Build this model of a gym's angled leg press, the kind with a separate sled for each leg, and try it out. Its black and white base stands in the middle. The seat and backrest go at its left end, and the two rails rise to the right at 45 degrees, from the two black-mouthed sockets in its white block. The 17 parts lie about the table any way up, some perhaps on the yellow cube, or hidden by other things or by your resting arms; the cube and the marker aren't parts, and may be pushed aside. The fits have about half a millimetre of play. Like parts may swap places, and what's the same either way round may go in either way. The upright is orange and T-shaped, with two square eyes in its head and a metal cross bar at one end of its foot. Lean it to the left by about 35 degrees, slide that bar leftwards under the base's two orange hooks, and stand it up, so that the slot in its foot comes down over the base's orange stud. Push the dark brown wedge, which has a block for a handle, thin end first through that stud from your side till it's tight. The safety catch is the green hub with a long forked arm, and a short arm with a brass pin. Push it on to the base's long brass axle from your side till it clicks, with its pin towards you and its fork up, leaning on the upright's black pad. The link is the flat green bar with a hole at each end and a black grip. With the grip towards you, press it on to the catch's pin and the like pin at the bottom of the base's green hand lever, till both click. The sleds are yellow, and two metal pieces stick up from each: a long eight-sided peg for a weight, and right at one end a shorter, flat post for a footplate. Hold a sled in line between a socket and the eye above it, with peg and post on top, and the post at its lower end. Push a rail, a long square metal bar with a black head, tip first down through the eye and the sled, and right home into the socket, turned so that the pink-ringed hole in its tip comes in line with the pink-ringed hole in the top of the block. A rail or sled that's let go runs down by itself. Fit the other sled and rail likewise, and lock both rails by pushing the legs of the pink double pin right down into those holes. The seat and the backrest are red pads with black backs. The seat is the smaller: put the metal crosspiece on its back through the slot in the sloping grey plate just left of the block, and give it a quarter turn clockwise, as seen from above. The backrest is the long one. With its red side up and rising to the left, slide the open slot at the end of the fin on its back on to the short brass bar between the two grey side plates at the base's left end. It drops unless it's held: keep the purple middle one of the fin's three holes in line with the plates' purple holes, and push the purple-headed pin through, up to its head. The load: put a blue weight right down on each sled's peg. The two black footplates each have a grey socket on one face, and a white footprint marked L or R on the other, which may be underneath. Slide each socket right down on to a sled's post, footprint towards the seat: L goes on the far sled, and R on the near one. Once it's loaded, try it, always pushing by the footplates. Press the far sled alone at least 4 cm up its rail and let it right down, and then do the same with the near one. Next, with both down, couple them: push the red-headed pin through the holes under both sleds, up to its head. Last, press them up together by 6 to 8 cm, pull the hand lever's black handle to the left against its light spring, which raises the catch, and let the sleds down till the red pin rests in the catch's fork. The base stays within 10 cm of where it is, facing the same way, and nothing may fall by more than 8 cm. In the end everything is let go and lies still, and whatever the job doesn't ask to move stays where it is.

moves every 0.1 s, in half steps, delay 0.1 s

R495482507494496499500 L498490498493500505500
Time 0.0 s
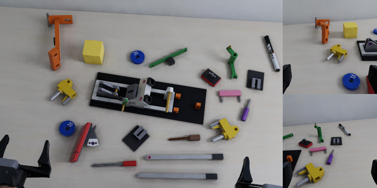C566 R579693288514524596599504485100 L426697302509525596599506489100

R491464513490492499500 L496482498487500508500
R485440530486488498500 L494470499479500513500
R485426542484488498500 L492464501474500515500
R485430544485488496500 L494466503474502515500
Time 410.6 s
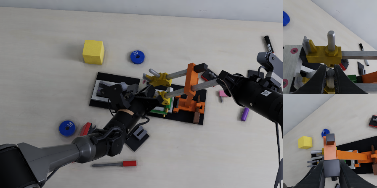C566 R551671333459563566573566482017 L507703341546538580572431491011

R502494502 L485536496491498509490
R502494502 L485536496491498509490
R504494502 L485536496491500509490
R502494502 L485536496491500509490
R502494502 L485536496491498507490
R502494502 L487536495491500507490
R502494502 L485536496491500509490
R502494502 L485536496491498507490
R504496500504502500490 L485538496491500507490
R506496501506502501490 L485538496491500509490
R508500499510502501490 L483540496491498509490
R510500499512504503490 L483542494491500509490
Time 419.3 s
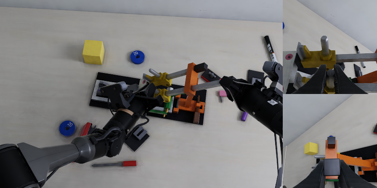C566 R553671333458553574570571488017 L507700342548533581571431486011

L492514497
L492514497
R500502502 L494512497
R498504502 L494512497
R498504502 L494512497
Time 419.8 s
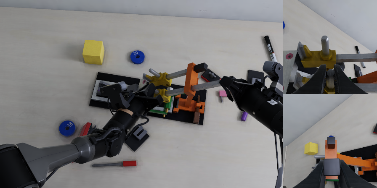C566 R553671333458553574570571488017 L507700342548534581571431487011

R496506502498500498490 L496512496
R496506502 L496512498
R494506503 L496512498
R494508503 L496512498
R492510503 L496512498
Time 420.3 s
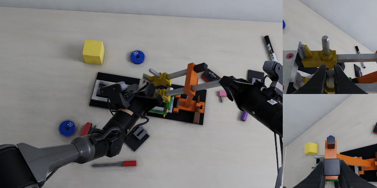C566 R553672333459554573569571487017 L507700342548534581571431487011

R492510503 L496512496
R492512501498498500490 L496510498
R490512501 L496510498
R490514501 L496508498
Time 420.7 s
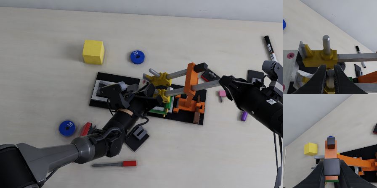C566 R552672333459554574570571487017 L507700342547534581571431487011

R490514501496498500490 L498508498
R488514499 L498508498
R490514499 L500506498
R490514499 L500506498
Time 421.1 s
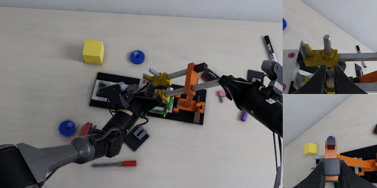C566 R552672333459554574570571488017 L506701342547535581571431488011

R490514499 L500506500
R490514497 L498506500
R490514497 L498506500
R490514497 L500506500
R490514497 L500506500
R490514497 L500506500
R490514497 L500506500
R490514497 L500506500
R490514497 L498506500
R490514497 L498506500
R490514497 L500506500
R490514497 L500506498
R490514497 L500506498
R490514497 L500506498
R490514497 L500506498
R490514497 L500506500
R490514497 L500506500
R490514497 L500506500
R490514497 L500506500
R490514497 L500506500
R490514497 L500506498
R490514497 L500504498
R490514497 L500504500
R489514495 L498504500
R489514493 L500504500
R489514493 L500504498
R489516491 L500504498
R487518491 L500506500
R485520492 L500504500
R485520492 L500504500
R483522492
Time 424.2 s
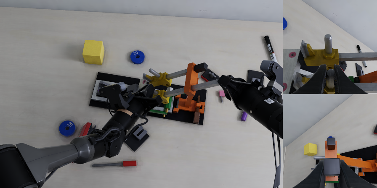C566 R552672334459554574570570488017 L506701342547535581572431488011

R483522492
R483522492
R485520492
R485520492494498501490
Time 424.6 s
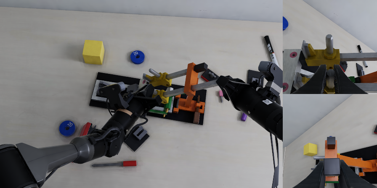C566 R551673334459553574570570487017 L506701342547535581572432488011

R487518491494498501490
R487518491494498501490
R489518493
R489518491494496501490
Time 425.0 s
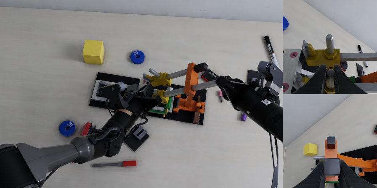C566 R551673334460554574570570487017 L506701342547536581572432488011

R487518491494496501490
R487518491494496501490
R485520492494496501490
R483524490494496501490
R483526490494496501490
R482530488
R480532488494498501490
R477536489494498501490
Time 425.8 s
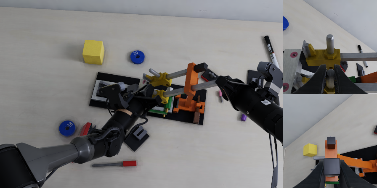C566 R551673334460553575570570487017 L506701342547536581572432488011

R500500500500500500490
R500500500500500500490
R494504499
R494504499
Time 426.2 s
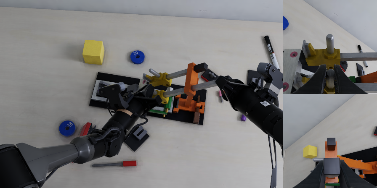C566 R551673334461552576570570487017 L506701342547536581572432488011

R494504499
R493504495 L500498500500502500515
R493506493 L500500500500500500515
R493506491 L492494487500500500512
R495506491496496500490 L484492480
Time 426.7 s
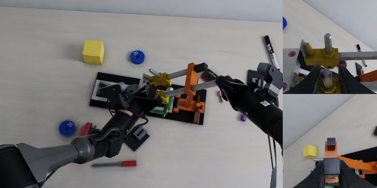C566 R551673334461552576570570487017 L507701341548535581572431487024

R495506489 L477496479
R493506489 L478494481
R493506489 L478494482
R493506491 L478498484
